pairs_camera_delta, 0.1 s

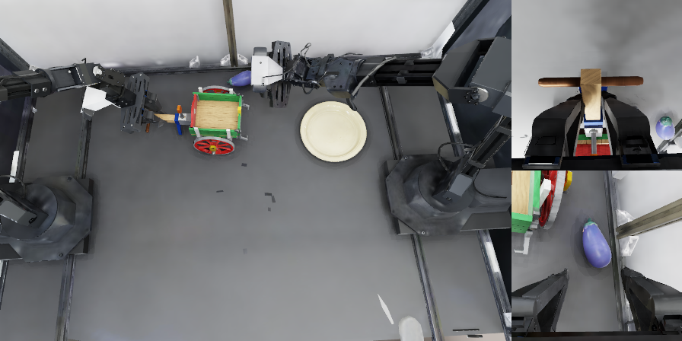R 9 -242 825, -58 -20 79, 3 -97 -22, 53. L -246 -137 835, 44 29 85, 4 -95 30, 15. Camera 810, -1 -31 -95

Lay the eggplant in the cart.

R: position x=-13 y=-12 z=+12 rotation rx=-3.5 ry=+6.7 rz=-0.9 grip=+1 | L: position x=+0 y=+0 z=+0 rotation rx=+0.1 ry=+0.0 rz=+0.0 grip=-15
